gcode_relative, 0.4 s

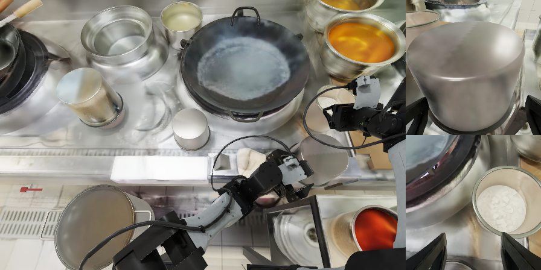R 460 -362 211, 70 7 -71, 10 -100 -1, 56. L 304 -259 130, 37 -89 -28, -92 -38 0, 97. Camera 152 -2 709, 42 5 -91, 2 -100 -5

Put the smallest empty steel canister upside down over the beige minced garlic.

T1 G91 G1 X41.4 Y1.8 Z-14.9 A-0.1 B3.3 C-8.4 S44.9
T2 G91 G1 X0.0 Y0.0 Z0.0 A0.0 B0.0 C0.0 S98.1
